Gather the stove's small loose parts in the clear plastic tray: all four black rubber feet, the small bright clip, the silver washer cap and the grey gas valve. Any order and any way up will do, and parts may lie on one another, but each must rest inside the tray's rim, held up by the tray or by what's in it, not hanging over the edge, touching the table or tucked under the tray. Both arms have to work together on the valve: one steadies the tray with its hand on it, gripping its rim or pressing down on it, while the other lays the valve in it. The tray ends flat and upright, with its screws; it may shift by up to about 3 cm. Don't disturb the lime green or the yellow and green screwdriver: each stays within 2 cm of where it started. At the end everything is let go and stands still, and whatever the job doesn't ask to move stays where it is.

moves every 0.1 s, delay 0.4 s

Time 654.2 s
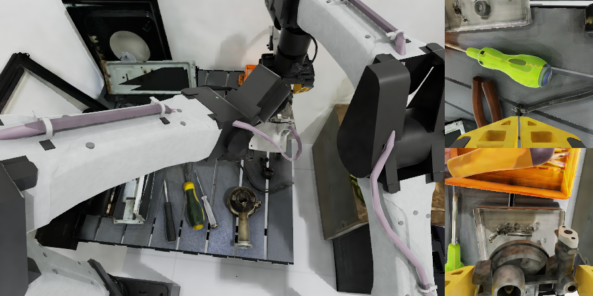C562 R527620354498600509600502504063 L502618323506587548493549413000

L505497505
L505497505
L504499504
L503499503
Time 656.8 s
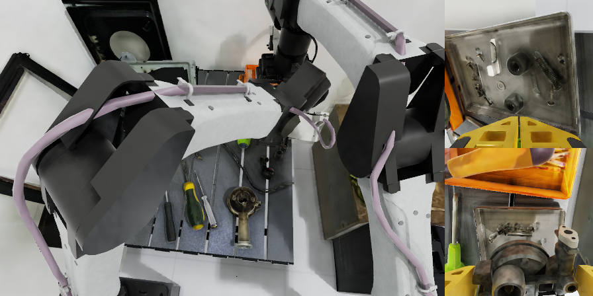C562 R527620354498600509600502504063 L522628337508586551486552416000

L499510499
L499509499
L499508499499498500500
L499507499
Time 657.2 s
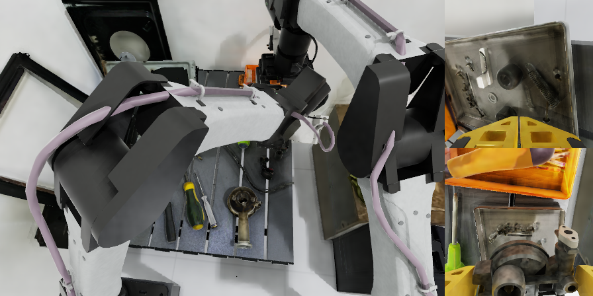C562 R527620354498600509600502504063 L522631337507586551485551415000

L499508499
L499508499499498500500
L498507499
L498507499
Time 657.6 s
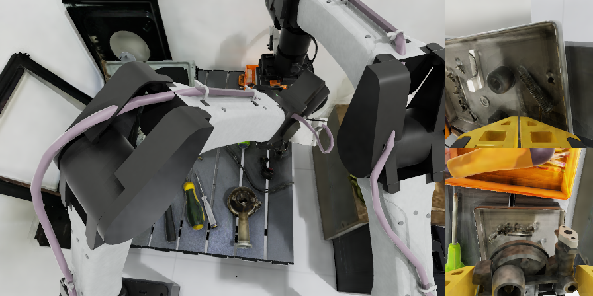C562 R527620354498600509600502504063 L522633337506586550485550415000

L498507499
L499507499
L499506499
L498506498
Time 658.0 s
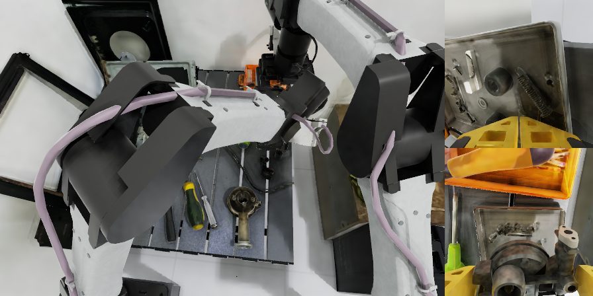C562 R527620354498600509600502504063 L522634337506586550485550415000

L498506498
L499506498
L498506497
L498506497
L498506497
L498505497
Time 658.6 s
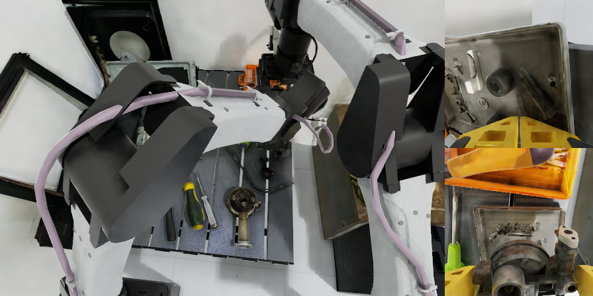C562 R527620354498600509600502504063 L522634337506586551486551415000

R498502499 L497505497
R497505498 L498505497
R497505497 L498505497
R498508496498501499490 L498505498
R497509495 L498505498
R497510495497500499490 L498505498
R497513495496500499490 L498505497
R498514495496500499490 L498505498
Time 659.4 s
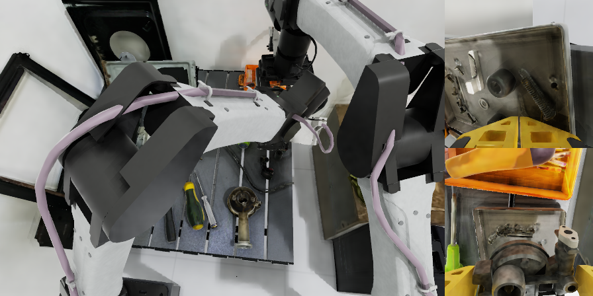C562 R527620354498600509600502504063 L522634337506586551487551415000

R497514496497500499490 L498505498
R497512497497500499490 L498505498
R498513496497500499490 L498505497
R497514496497500499490 L498505498
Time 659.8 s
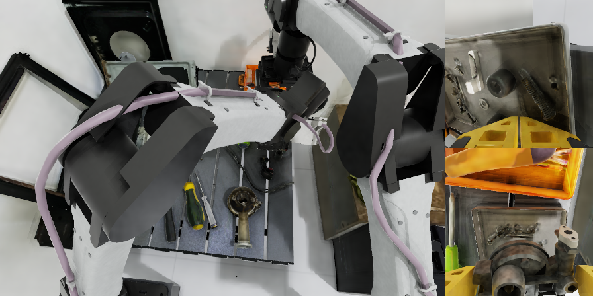C562 R527622354498600507600501504063 L522634337506586551487551415000

R498514496497500499490 L498505498
R498515495496500499490 L498505498
R498515495496500499490 L498505497
R498516495496500499490 L498505498
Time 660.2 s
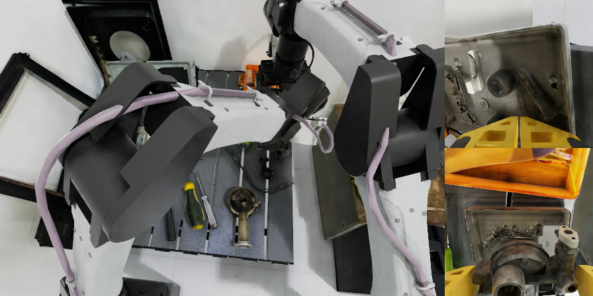C562 R527624353499600505600501504063 L522634337506586551487551415000

R498515496497500499490 L498505498
R498513495497500499490 L498505497
R498514495496500499490 L498505498
R498516494496500498490 L498505498
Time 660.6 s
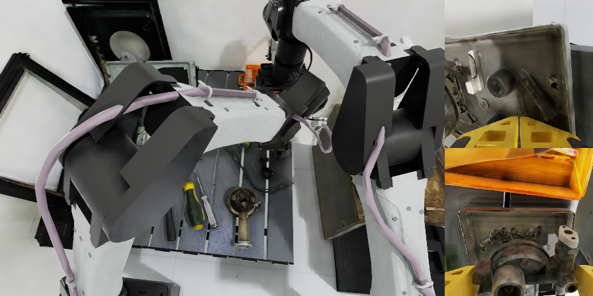C562 R528627353499600503600501504063 L522634337506586551487551415000

R498515495497500499490 L498505498
R500500500500500500490 L498505497
R500500500 L498505497
L498505498
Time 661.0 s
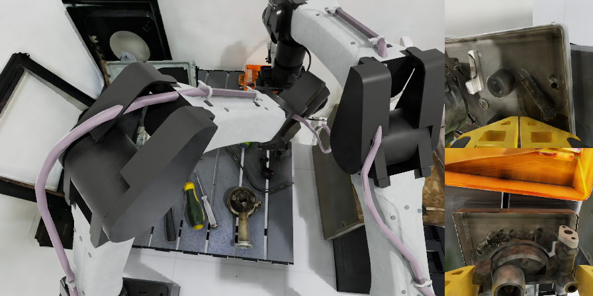C562 R528629352500600502600500504063 L522634337506586551487551415000

L498505498
R499502501 L498505498
R499502501 L498505498
R500502501 L498505497
L498505497
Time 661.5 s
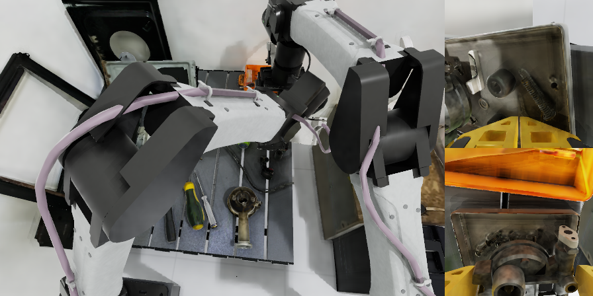C562 R528629352500600502600500504063 L522634337506586551487551415000

L498505497
L498505498
L498505498
L498505497
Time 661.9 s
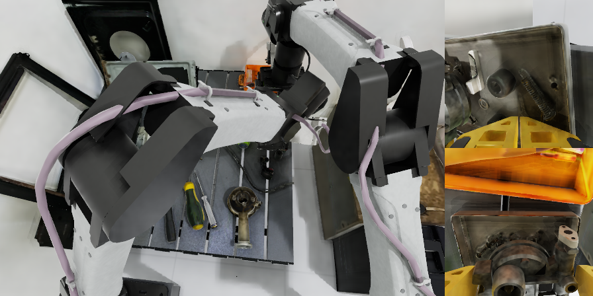C562 R528629353500600502600500504063 L522634337506586551487551415000

R498500501501504500490 L498505497
R497500502501507500490 L498505498
R496500502500509500490 L498505497
R495500503500509500490 L498505497
R495501501500507500490 L498505498
R496502500500504500490 L498505498
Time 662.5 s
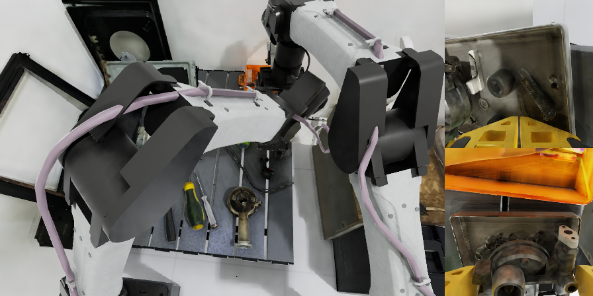C562 R528629353500600501600500502063 L522634337506586551487551415000

R497503499 L498505497
R498505499499501499490 L498505497
R498506497 L498505497
R498507498 L498505498
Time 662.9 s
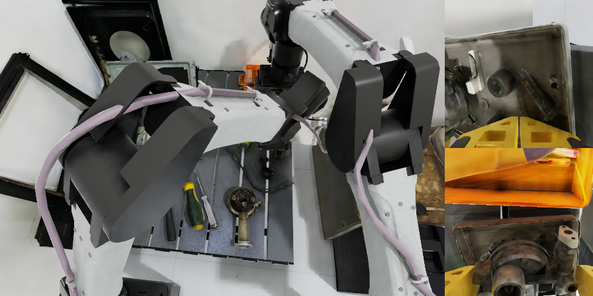C562 R527629354500600502600500495063 L522634337506586551487551415000

R498507497498501499490 L498505497
R498509496 L498505497
R498508497 L498505497
R498508497 L498505498
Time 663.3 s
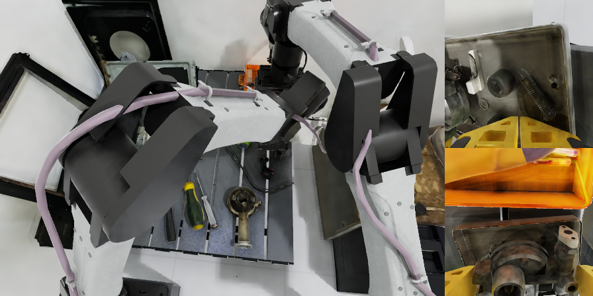C562 R527630354500600502600500494063 L522634337506586551487551415000

R498508497 L498505497
R498508497 L498505497
R498508497 L498505497
R500500500500500500490 L498505498
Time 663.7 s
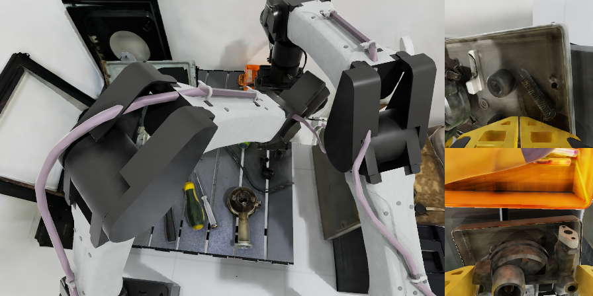C562 R527630354500600501600500493063 L522634337506586551487551415000

L498505497
L498505497
L498505497
R500500499 L498505497
R500500498 L498505497
R501500497 L498505497
R501500496 L498505497
R501500496500500500516 L497505497
R501500496500500500516 L497505498
R501498496500500500511 L498505497
R500493499 L498505497
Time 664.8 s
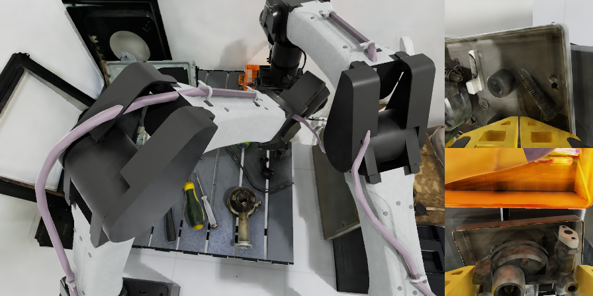C562 R527630354500600501600500493063 L522634337506586551487551415000

R500492500 L498505497
R500490501 L497505497
R499488502 L498505497
R499487503 L498505497
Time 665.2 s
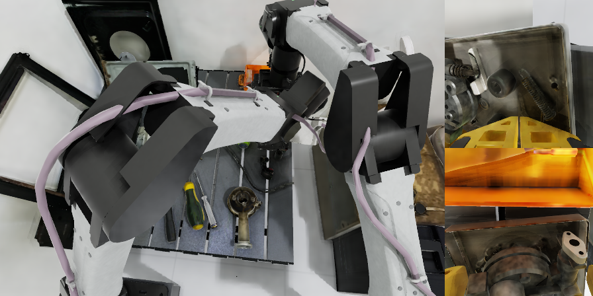C562 R527632353500600500600500493078 L522634337506586551487551415000

R499485503503500501500 L498505497
R499483505504500501500 L498505497
R499479506505500501500 L498501498499500500500
R499478506506500501500 L499497499500500499500
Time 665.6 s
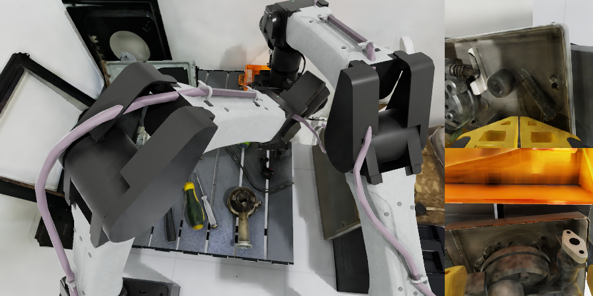C562 R527632352500600499600500493078 L522634337506586551487551415000

R498477506506500501500 L501488500501500498500
R499477504505500501500 L502479501503500496500
R499479503505500501500 L503469503504500495500
R499480503504500501500 L505459504506500493500
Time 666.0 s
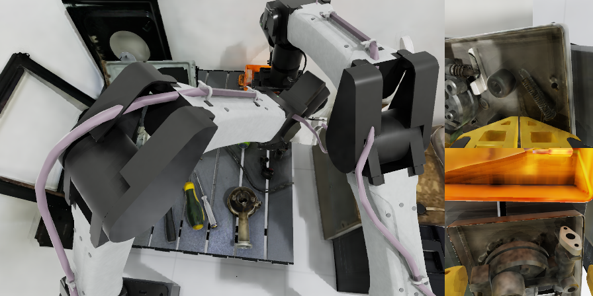C562 R527630353500600501600500493078 L522634337506586551487551415000

R499480503504500501500 L500459502506500493500
R499481503504500501500 L494458499506500493500
R499480504505500502500 L485458496505500493500
R499479504505500502500 L479458494506500493500
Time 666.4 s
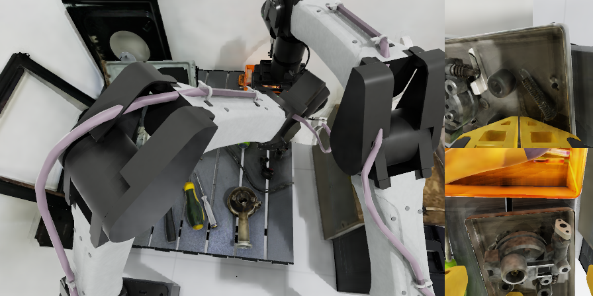C562 R527625354499600505600501493078 L522634337506586551487551415000

R499481502504500501500 L473456493505498492500
R500486502503500501500 L467455493504495491500
R500490502 L473458496504495490500
R500491501 L473457495504492489500
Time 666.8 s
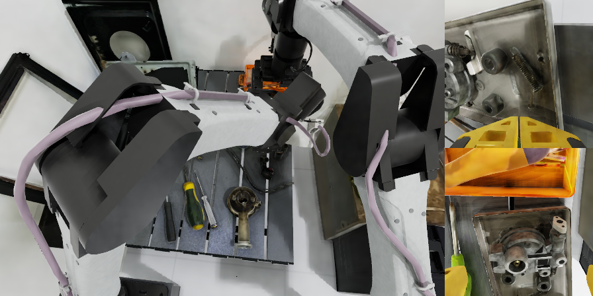C562 R526621354498600508600502493078 L519632334506586551488551415000

R500490501 L470458493502490488500
R500490502 L467457492502488487500
R500489502 L466453493502487486500
R500489503503500501500 L466452494502486486500
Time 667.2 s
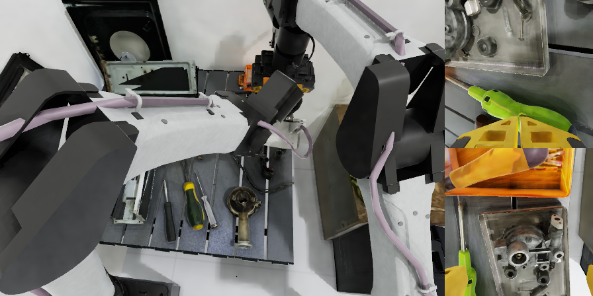C562 R526619354498599510600503493078 L509626330507586551493551414000

R499488504504500501500 L467452495501486486500
R500489498503502501500 L468452496502486487500
R501490493502503501500 L468452495502487487500
R501493488500505501500 L468453495502487487500
